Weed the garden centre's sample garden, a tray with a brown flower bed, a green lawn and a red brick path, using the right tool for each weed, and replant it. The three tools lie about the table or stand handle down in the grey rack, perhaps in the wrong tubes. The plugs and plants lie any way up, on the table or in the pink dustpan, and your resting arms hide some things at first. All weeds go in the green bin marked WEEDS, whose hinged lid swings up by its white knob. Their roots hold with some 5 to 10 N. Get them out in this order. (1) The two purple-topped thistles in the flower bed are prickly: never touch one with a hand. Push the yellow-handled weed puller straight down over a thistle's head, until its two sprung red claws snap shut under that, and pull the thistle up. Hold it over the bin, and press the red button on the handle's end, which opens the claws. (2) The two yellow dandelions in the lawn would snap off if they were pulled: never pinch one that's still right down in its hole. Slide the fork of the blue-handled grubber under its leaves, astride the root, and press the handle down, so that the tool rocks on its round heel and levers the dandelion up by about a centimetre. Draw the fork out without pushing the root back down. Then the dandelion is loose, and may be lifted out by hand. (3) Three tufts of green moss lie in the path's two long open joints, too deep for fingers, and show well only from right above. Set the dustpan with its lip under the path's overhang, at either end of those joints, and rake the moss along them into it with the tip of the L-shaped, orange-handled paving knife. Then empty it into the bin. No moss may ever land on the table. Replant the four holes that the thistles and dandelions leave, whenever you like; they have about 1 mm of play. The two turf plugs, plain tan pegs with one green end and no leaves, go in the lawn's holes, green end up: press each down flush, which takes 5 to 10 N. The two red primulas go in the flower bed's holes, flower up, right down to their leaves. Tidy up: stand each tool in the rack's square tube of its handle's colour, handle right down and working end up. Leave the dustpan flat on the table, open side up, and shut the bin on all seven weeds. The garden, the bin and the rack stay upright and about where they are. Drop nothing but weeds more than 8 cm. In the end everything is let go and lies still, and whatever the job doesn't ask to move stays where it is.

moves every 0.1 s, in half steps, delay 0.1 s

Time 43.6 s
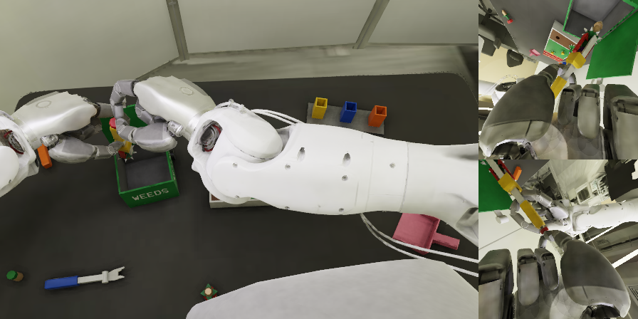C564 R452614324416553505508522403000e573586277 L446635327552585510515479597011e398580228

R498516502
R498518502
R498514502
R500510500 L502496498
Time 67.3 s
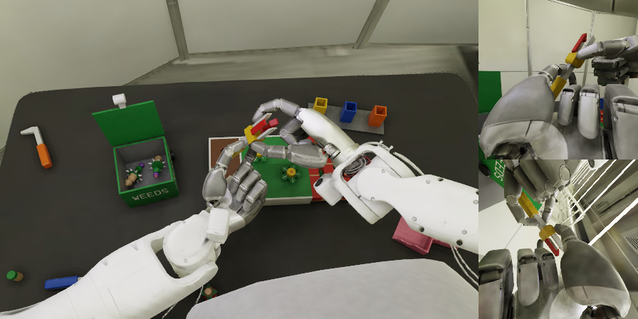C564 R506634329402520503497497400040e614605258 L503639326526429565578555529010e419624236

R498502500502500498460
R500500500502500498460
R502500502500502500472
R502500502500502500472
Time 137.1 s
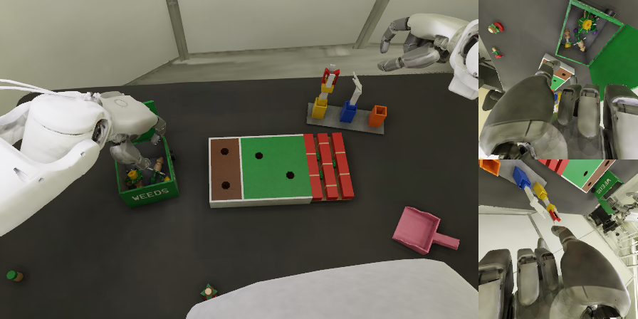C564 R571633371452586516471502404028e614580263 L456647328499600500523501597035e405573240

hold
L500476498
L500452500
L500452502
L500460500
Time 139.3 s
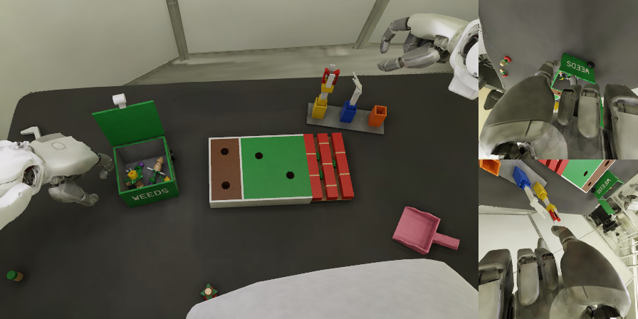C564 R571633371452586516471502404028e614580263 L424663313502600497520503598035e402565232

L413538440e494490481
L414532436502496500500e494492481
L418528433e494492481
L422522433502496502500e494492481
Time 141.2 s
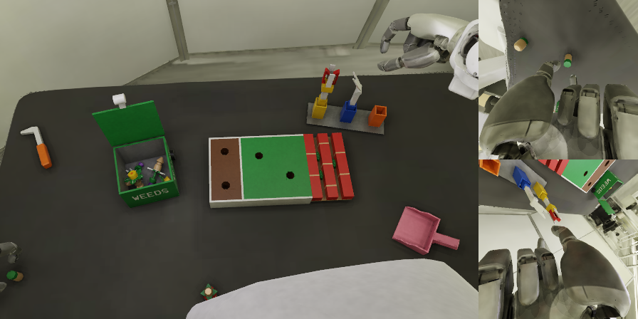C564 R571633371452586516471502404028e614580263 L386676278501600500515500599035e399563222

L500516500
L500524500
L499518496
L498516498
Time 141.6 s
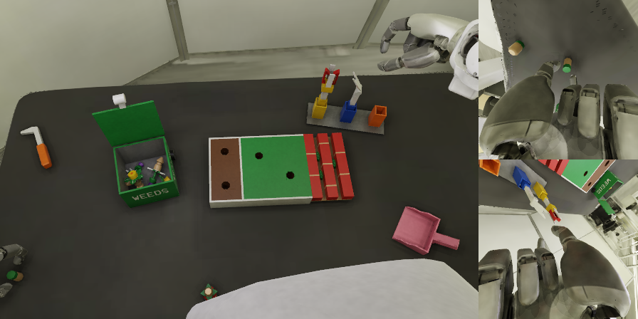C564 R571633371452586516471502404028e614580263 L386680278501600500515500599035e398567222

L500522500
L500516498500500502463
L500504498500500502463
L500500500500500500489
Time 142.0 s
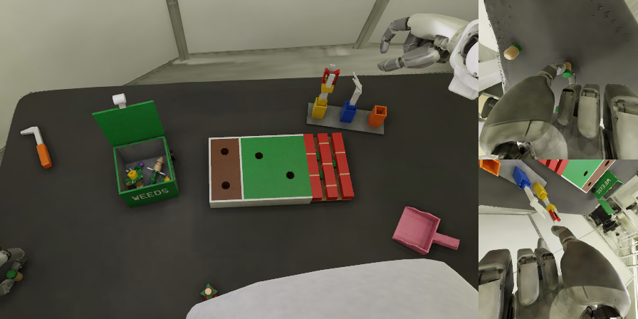C564 R571633371452586516471502404028e614580263 L386683278500600500515500599014e398569222

L500500500500500500489
L500500500500500500489
L498476500
L500452500
L500432502
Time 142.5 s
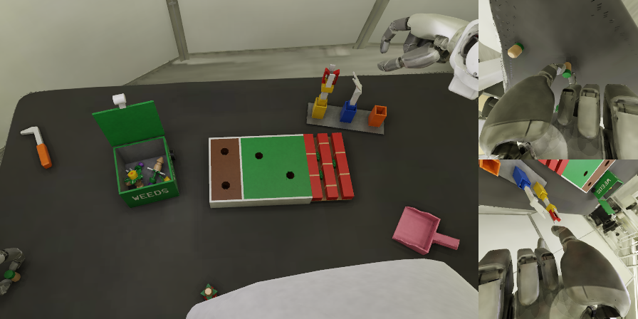C564 R571633371452586516471502404028e614580263 L386678278500600500515500599014e399564222

L500418502
L498428502
L498444502e533448523
L500472502e523470525
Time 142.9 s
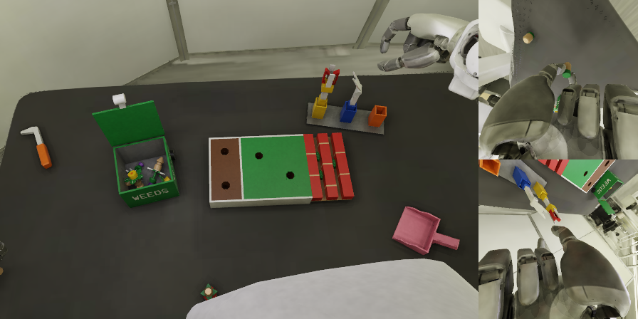C564 R571633371452586516471502404028e614580263 L386663278500600500514500599014e403553222

L500494500
hold
hold
hold
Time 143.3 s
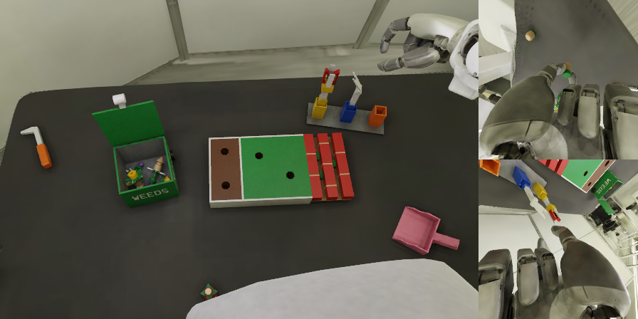C564 R571633371452586516471502404028e614580263 L386662278500600500515500599014e406550225

hold
L504494513e505496505
L520480547503496504490e514486516
L545464589507492507490e527474526
L571452618509492507490e537468537
L600448628509494509490e551464545
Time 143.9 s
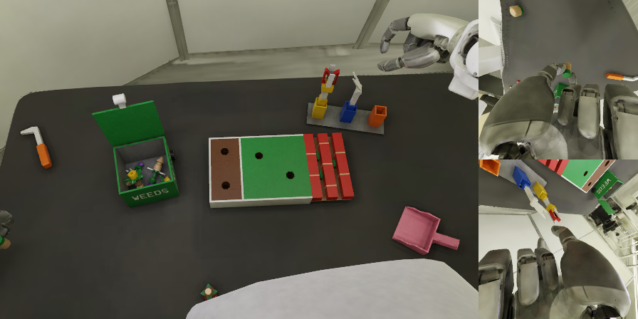C564 R571633371452586516471502404028e614580263 L395655295496600504510496599014e411546230

L631450622505494511490e562462550
L656456605502496512490e570464552
L669470577498500514490e574468550
L670482544496504516490e575474546
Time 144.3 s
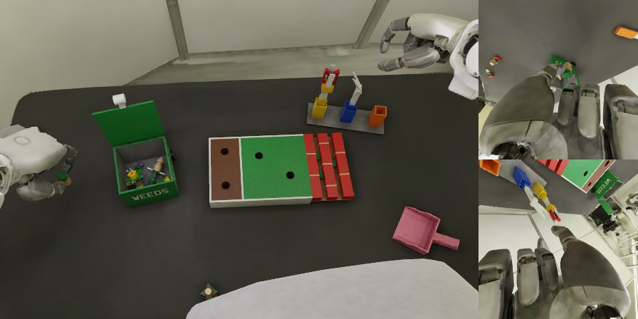C564 R571633371452586516471502404028e614580263 L428645318487599506508495600014e425539240

L657492517494506515490e572480538
L633500497492508515490e563488530
L598506489494506513490e547494522
L556504489497504508490e526498514
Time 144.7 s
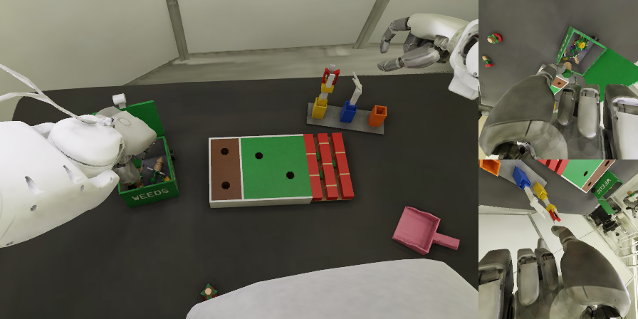C564 R571633371452586516471502404028e614580263 L458645319475597503513501599014e437535247

L519502494e510500503
hold
hold
hold
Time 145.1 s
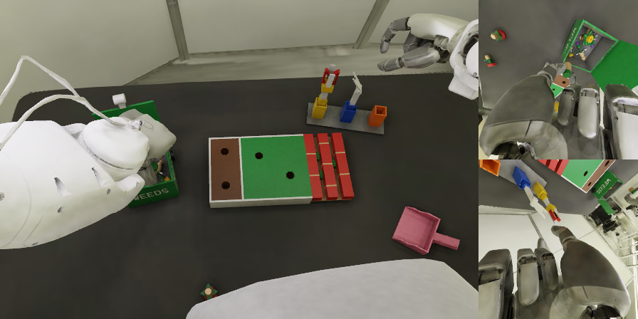C564 R571633371452586516471502404028e614580263 L459645318475597502513501599014e440536249

hold
L507504507e503506506
L529514526502502498490e507520523
L559526546503506496490e513540542
L585538558503506494490e517560555
L609548563503504490490e522578563
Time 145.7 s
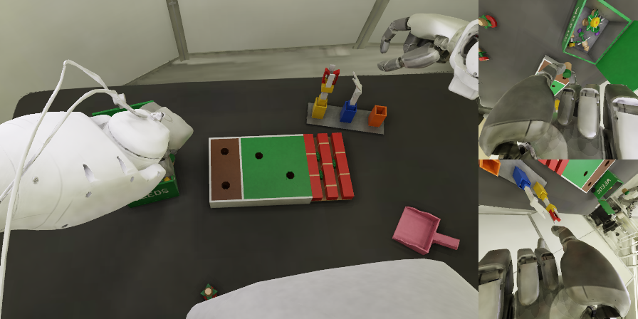C564 R571633371452586516471502404028e614580263 L471650327478597505516499599014e442544256

L621556558504500486490e524592562
L624560551501496480490e525602554
L616558541499492478490e525604544
L599556529497488479490e524600531
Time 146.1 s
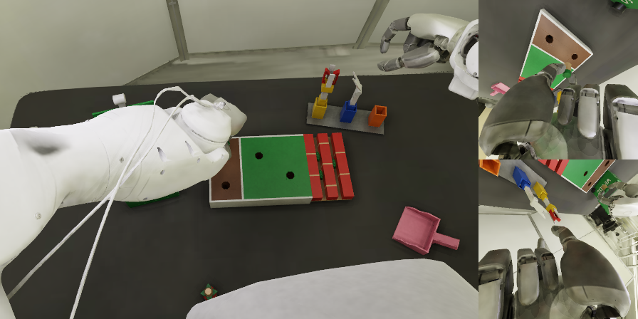C564 R571633371452586516471502404028e614580263 L497662339491599506513495599014e447564267

L576550518494486481490e519588521
L551540511494486485490e515568512
L528524506495492491490e509540505
L510510501e504514503
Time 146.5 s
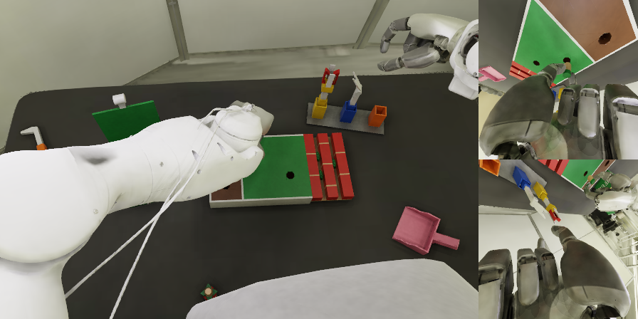C564 R571633371452586516471502404028e614580263 L509671342502600502503498600014e450578271

hold
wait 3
L500502500
L500506500
L498508500
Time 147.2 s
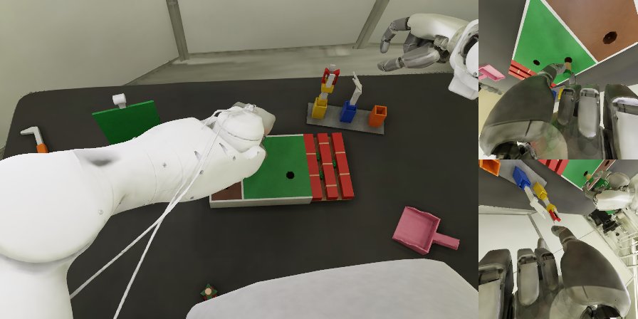C564 R571633371452586516471502404028e614580263 L509672342502600502503498600014e451580271

L498504500
L500504500
L500508500
L500508500502500498490
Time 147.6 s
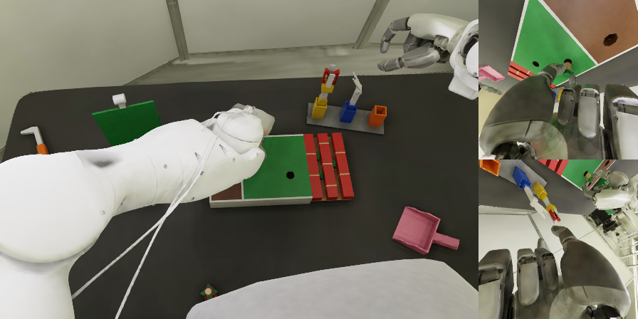C564 R571633371452586516471502404028e614580263 L509673342503600502503498600014e451580271

L500504500e508492501
L498504500e512490502
L500502500
L500504500
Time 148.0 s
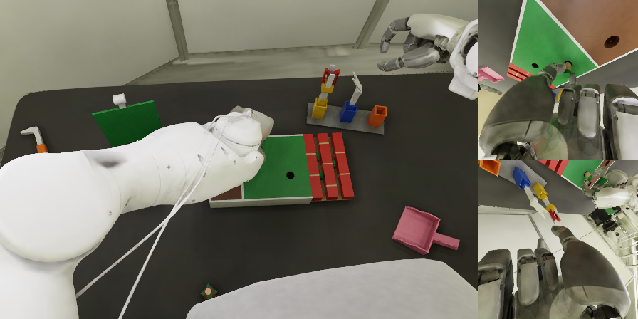C564 R571633371452586516471502404028e614580263 L509674342503600503503497600014e452580272

L500504500
L500506500
L500506500
L500506500
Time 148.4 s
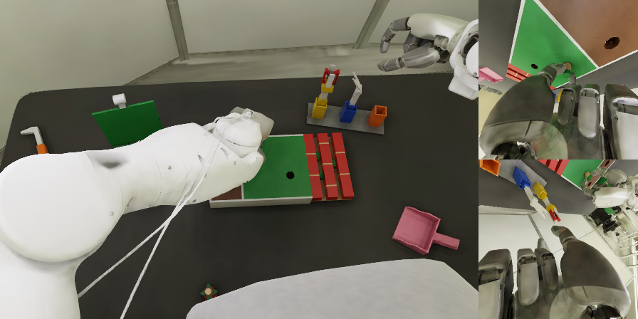C564 R571633371452586516471502404028e614580263 L509675342503600503503497600014e453580272

L500506500
L500506500
L500506500
L500508498
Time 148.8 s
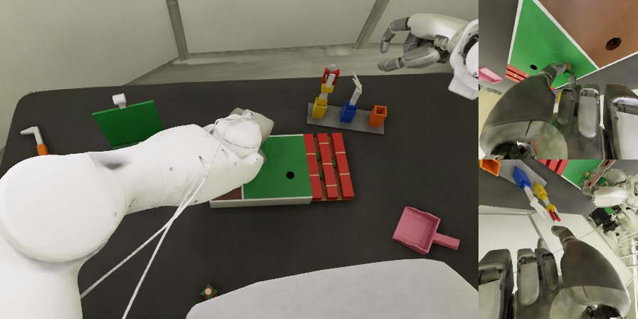C564 R571633371452586516471502404028e614580263 L509676342503600503503497600014e453581272

L500508498
L500504500
hold
hold
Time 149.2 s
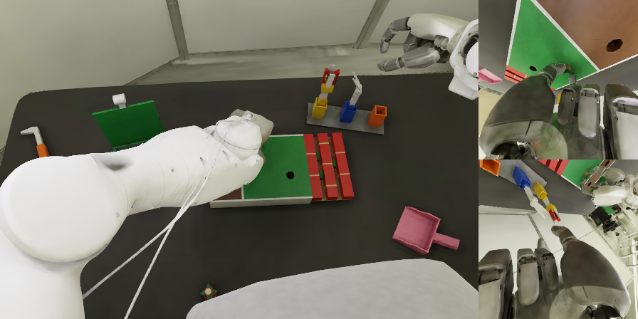C564 R571633371452586516471502404028e614580263 L509677342503600503503497600014e453582272

hold
L498502498498500500514
L498502498498500500513
L500500500500500500510
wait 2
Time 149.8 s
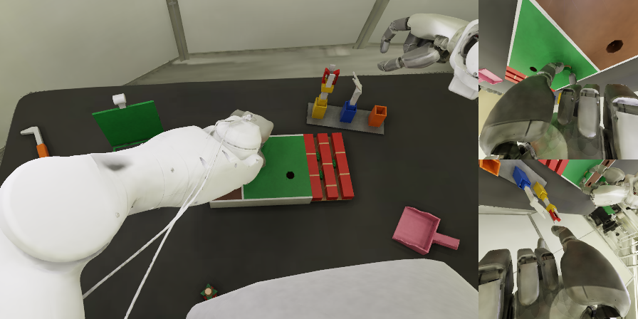C564 R571633371452586516471502404028e614580263 L509677342503600502503498600021e453581272

hold
L500482500
L500466500
L500474502499494492496
L500492502500492486500
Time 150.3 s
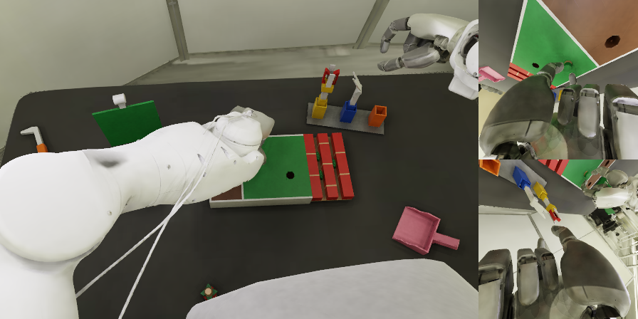C564 R571633371452586516471502404028e614580263 L510672342506600502501498600021e451580271

L498500500500490484494
L500500500498490482495
L500502500498490482494
L500502500498490482495e488504496
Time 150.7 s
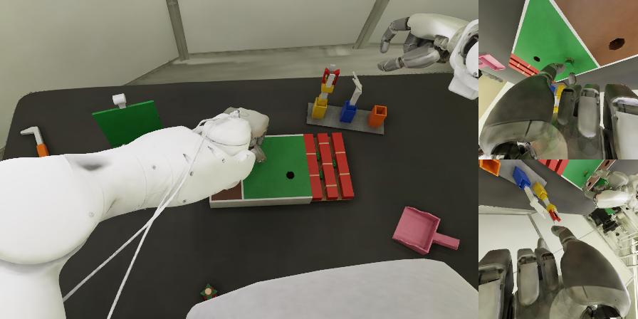C564 R571633371452586516471502404028e614580263 L509673342518598503494498600012e447581270

L500502500498490482500e490504497
L500500500500492482500
L500502498500492486492
L500502500500492488492
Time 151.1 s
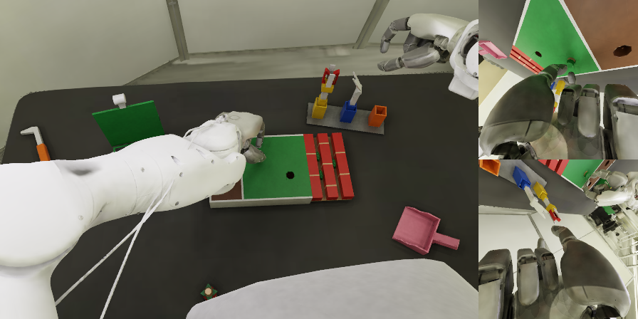C564 R571633371452586516471502404028e614580263 L510673342531595504487500599000e445583270

L500500500499496494500
hold
hold
hold
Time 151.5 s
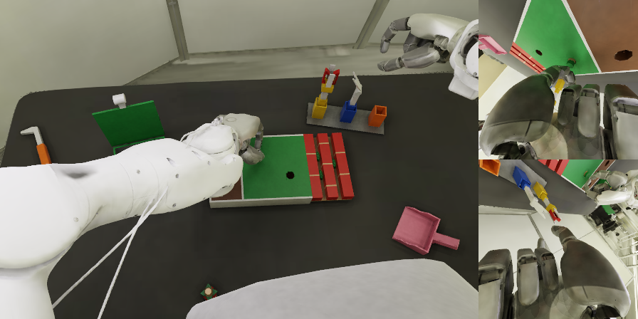C564 R571633371452586516471502404028e614580263 L510673342533594504485501599000e444584270

L502508500
L502514500
L500518500
L500518500
L502518498
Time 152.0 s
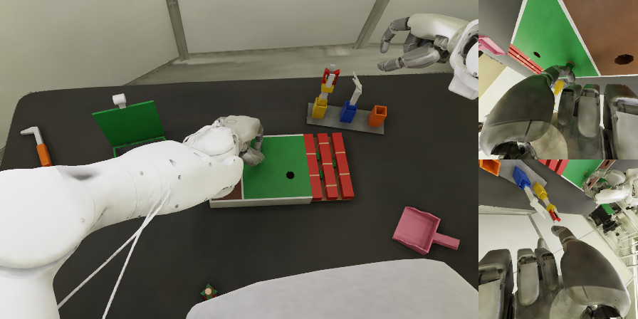C564 R571633371452586516471502404028e614580263 L510676342533594504485501599000e445586270

L502518500
L500512500
L500506500
hold
